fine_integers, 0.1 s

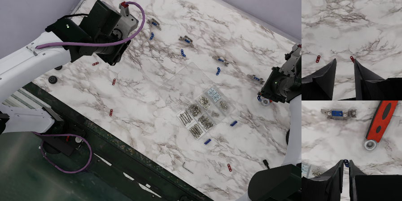R 492 -267 77, 38 4 -93, 8 -100 -1, 10. L 324 241 123, 45 -9 -89, -20 -98 0, 29. Camera 149 -12 770, 15 10 -98, 52 -85 -1
49211,-26711,7675,-30557,-1161,-6013,957,32416,24123,12307,29973,-2990,7254,2937

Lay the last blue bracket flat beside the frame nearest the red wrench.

51554,-25974,5455,-30469,-337,-7113,0,32408,24130,12290,29983,-2986,7235,2968
